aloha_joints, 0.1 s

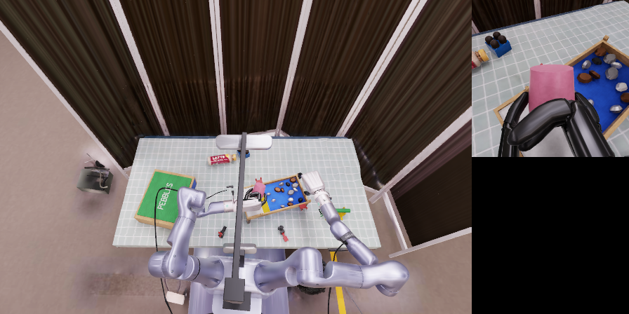R joints -5 -66 65 -120 -40 17 -74, 404 -297 243, 11 43 -90, 90 34 27, 62, tips -34 86 121, -50 136 137, -43 80 79, -55 82 65, -70 76 55. L joints -94 -107 37 -72 68 91 80, 387 -84 180, 74 -29 -60, -36 -93 0, 60, tips 30 85 123, 51 130 140, 44 69 83, 55 73 67, 70 70 57. Camera -106 -2 1348, 51 3 -86, 4 -100 -1
[-1.640, -1.861, 0.639, -1.254, 1.193, 1.595, 1.389, 0.60, 0.030, 0.085, 0.123, 0.051, 0.130, 0.140, 0.044, 0.069, 0.083, 0.055, 0.073, 0.067, 0.070, 0.070, 0.057, -0.091, -1.150, 1.140, -2.087, -0.702, 0.294, -1.297, 0.61, -0.034, 0.086, 0.121, -0.050, 0.136, 0.137, -0.043, 0.080, 0.079, -0.055, 0.082, 0.065, -0.070, 0.076, 0.055]

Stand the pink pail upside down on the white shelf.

[-1.601, -1.809, 0.734, -1.252, 1.332, 1.702, 1.362, 0.25, 0.030, 0.084, 0.124, 0.051, 0.129, 0.140, 0.044, 0.069, 0.083, 0.055, 0.073, 0.067, 0.070, 0.070, 0.057, -0.124, -1.250, 1.194, -2.083, -0.785, 0.179, -1.277, 0.74, -0.035, 0.085, 0.122, -0.050, 0.139, 0.137, -0.043, 0.080, 0.079, -0.055, 0.082, 0.065, -0.070, 0.077, 0.055]
